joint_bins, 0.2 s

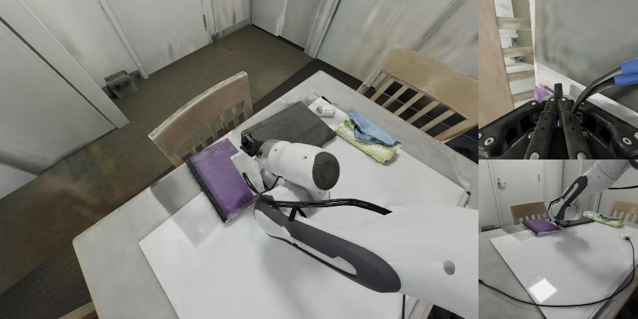R joints 4 72 -4 -69 16 187 77, 882 -21 27, 71 -5 -70, -70 -1 -71, 0. Camera 655 194 544, 34 -29 -89, -65 -76 0

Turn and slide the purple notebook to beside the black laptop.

129 131 127 131 129 128 129 0
